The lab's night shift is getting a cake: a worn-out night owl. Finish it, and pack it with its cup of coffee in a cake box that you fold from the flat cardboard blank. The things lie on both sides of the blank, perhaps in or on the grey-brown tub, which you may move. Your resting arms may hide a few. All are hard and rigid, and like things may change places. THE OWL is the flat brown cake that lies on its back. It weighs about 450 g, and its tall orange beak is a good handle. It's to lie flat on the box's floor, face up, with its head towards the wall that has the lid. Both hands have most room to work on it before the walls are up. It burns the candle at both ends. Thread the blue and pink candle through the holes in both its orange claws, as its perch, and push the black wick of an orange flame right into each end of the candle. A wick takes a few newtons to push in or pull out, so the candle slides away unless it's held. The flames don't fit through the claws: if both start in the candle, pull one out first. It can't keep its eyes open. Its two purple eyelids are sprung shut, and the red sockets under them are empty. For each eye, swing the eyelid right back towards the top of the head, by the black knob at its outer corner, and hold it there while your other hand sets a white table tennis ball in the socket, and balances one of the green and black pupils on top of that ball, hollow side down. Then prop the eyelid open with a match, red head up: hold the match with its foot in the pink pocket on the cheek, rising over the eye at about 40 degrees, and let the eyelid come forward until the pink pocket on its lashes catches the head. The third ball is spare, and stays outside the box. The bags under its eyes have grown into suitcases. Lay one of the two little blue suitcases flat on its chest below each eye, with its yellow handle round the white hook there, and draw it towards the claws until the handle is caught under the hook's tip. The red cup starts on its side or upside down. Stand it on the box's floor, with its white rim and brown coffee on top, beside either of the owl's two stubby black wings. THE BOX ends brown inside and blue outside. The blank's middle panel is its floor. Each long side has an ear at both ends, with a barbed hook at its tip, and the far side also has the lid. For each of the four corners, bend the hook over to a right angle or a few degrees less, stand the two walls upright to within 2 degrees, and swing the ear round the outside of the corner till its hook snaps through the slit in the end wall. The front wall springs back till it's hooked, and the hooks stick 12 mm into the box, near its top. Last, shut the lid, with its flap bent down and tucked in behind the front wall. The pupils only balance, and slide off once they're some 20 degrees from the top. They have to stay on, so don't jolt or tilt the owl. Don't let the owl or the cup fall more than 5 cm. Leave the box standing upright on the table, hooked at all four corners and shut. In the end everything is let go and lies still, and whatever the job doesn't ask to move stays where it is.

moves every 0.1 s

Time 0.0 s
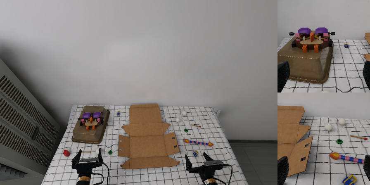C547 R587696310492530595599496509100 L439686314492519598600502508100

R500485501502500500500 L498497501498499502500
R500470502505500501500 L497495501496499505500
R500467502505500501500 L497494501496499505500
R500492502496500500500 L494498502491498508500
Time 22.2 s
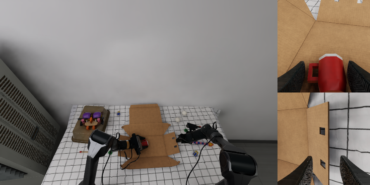C547 R575717338453587513588547504036 L519730341588541525527501404056

L503497500
hold
hold
hold
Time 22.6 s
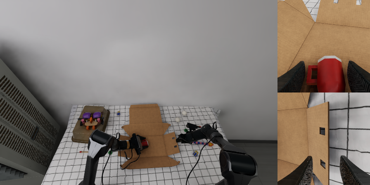C547 R575717338453587513588547504036 L520730341588541524526501404056

R497498501504493499525 L488494499500499500500
R494496502507486498525 L476488497501498500500
R491494503509481498513 L469484507503492504500
R489494503510479498500 L467482518506487507500
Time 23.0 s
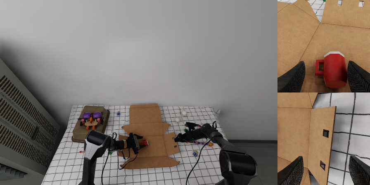C547 R574715339453587514588545518060 L514726342586541529531503405056

R491496501507485498500 L476489516505489507500
R490497501507485498500 L473492519504487508500
R489497502507483498500 L468493522504484510500
R490498502506485498500 L472495518503486509500
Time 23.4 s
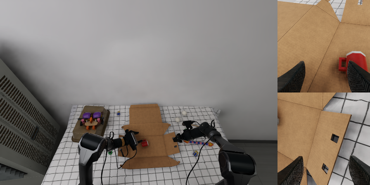C547 R571714340452587513584541536060 L507721349578544543543512410056

R489498501506484498500 L468494518502485509500
R487498501507483498500 L464493519501483509500
R489498501505486499500 L469495515500486508500
R488499502506485499500 L465496514500484508500
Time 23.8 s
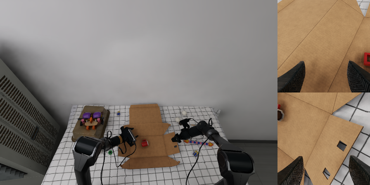C547 R568713341452587512578537550060 L499719355567548556554519418056

R486499502506483498500 L460495513499482509500
R488499501505485498500 L466496509499485508500
R486499502506484499500 L462496508498484507500
R484499502506482499500 L458496507497482507500
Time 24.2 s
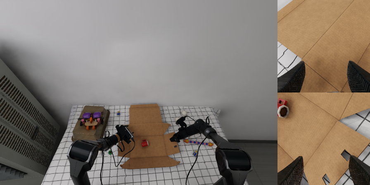C547 R564713343451587510570532564060 L489716360554552566565524428056

R486500501505485499500 L464498504497485506500
R484500501505484499500 L461499502495483506500
R482500501506482499500 L457499499494481506500
R485500500505486499500 L465500498494485505500
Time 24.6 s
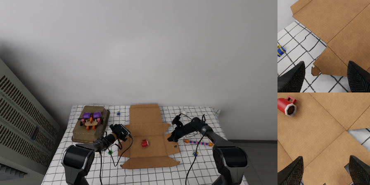C547 R560713344450587507558527577060 L479714362538557573575527440056

R483501500506484499500 L463501494493484504495
R480502501506482499500 L459502491491482504495
R475503501507479499500 L455504487488479503492
R473503501507477499500 L454506483486478502492
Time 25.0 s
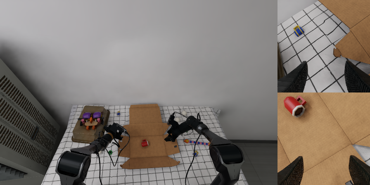C547 R553713345450586504543521588060 L467714361522564574585525453047

R472503499507477499500 L459508478485479500492
R471504499507477500500 L464508475484480498492
R470505497507477500500 L471510472483481496493
R470505497507477500500 L476511470482482495500
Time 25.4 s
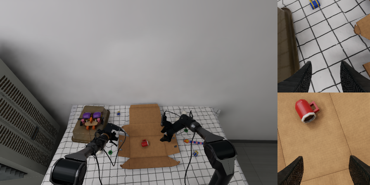C547 R544715346450586499521514597060 L457716355508575566593518468037

R468505496507477500500 L483511469481483492500
R467506495507477500500 L488510469481484490500
R466507493507476500500 L497508471481487488500
R466508491506477501500 L504506472482489486500
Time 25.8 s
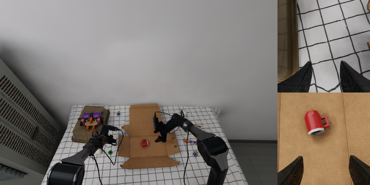C547 R533717345450587493496506600060 L454719346506587550598504482037

R466508490506477501500 L511503474483490484500
R465508489506477501500 L515501475484492483500
R476505492504484501500 L520498478484494482500
R488502494502491500500 L523496479485495481500
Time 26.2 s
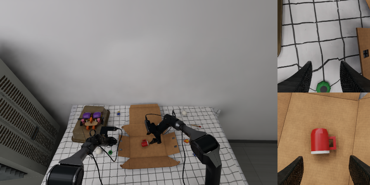C547 R524719343451586488476500597060 L458720339518592535598484493037

R496501496501496500500 L525493483486496481500
R498500498 L524493486488497482500
R498500498 L522492489490498485500
R499500498 L514496492493500490500
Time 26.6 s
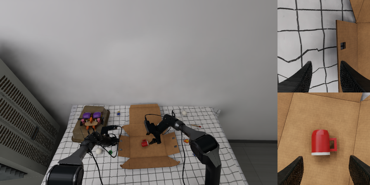C547 R523720343451586487474500597060 L465717336532591526594467499037

R499500498 L512497493494500492500
R499500498 L511497494495500492500
R498500497 L511496495495500492500
R498500497 L510496495495500492500
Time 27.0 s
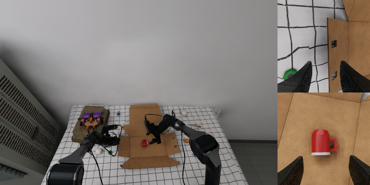C547 R523720343451586487474500597060 L468716335538589523592460501037

R499500498 L510496496495501492500
L510496495495501492500
L509496495495501493500
L506497495496500495500
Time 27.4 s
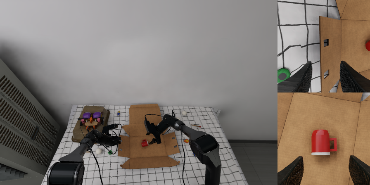C547 R523720343451586487474500597060 L471715335544588521589455503037

L504499496497500497500
L502499496497501498500
L502500496497501498500
L502500496497500498500
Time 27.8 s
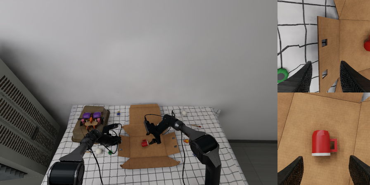C547 R523720343451586487474500596060 L471715335544587520589454503037

L501500495498500498500
L501499495
L501500495
L501500495
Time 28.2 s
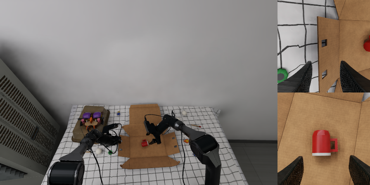C547 R523720343451586487474500596060 L471715335545587520589454503037

L501500495
L501500495
L501500495
L501500495
L501500495
L501500496
L501500497
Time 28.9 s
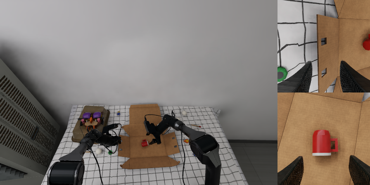C547 R523720342452586487474500596060 L471715334546587519588453504037

L501501498
L500501498
L500500498
L500501498
L501501498
L501501498
L500501498
L500501498
L500501498
L500501498
L500501498
L501501498
L501501498
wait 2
R494509498
R489517496
R487521495
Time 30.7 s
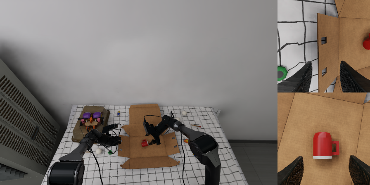C547 R522722342452587487473499596060 L471715334546587519588453504037

R490518496
R492517497
R493516498
R492516498
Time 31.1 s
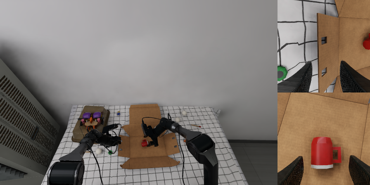C547 R519726341452587488473498596060 L471715334546587519588453504037

R494512498
R495511498
R495511498
R495512498
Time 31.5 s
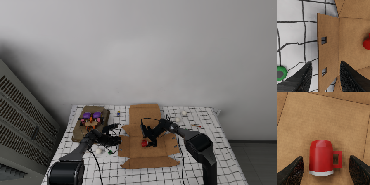C547 R518728341452587488473498596060 L471715334546587519588453504037

R495513498
R495512498
R497510498
R498507498
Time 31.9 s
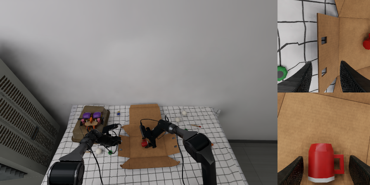C547 R517730340452587488473498596060 L471715334546587519588453504037

R499506498
R499505499
R499505499
R499505499
R499505499
R499505499
R499505499
R499504499
R499502500
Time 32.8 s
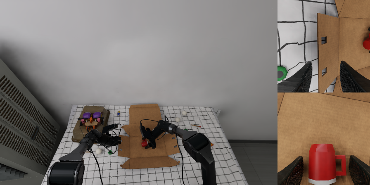C547 R516731340452587487473499596060 L471715334546587519588453504037

hold
hold
R499500500500500500495
R500500500500500500495
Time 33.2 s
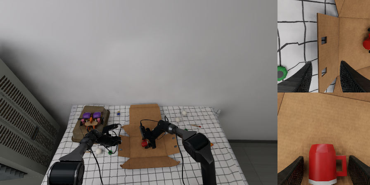C547 R516732340452587487473500596057 L471715334546587519588453504037

R500499500500500500492
R500499501500500500492
R500499501500500500492
R500499501500500500492
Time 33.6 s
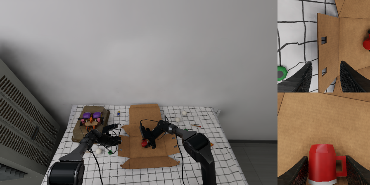C547 R516732340452587487473500596046 L471715334546587519588453504037

R500499501500500500492
R500499501500500500492
R500499501500500500495
R500499501500500500495
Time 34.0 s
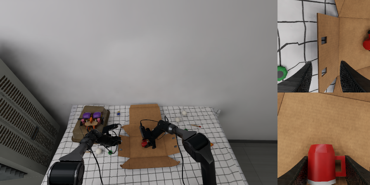C547 R516732340452587487473500596045 L471715334546587519588453504037

R500499500500500500506
R500499500
R500500500
hold
R501487501499502500500
R503475502499503500500
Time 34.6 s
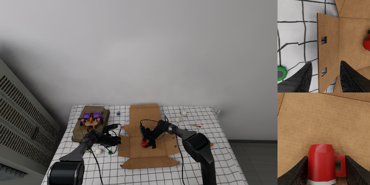C547 R516731340452587487474500597045 L471715334546587519588453504037

R508474502495509500500
R511478501493514500500
R515485502490518499500
R518490500488520499500
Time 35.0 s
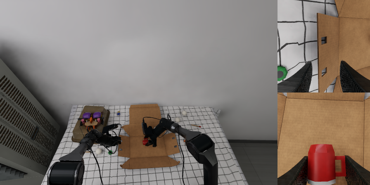C547 R519726341451586487488508599045 L471715334546587519588453504037

R518493498487521499500
R518493497487521499500
R516492497487521500500
R515491497487521500500
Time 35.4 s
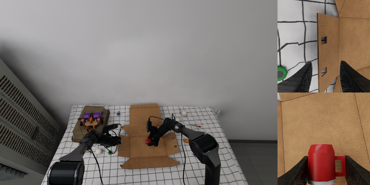C547 R524725340449585487510521597045 L471715334546587519588453504037

R515491497487522500500
R514492497487522500500
R514492497486521500500
R514492497486521500500
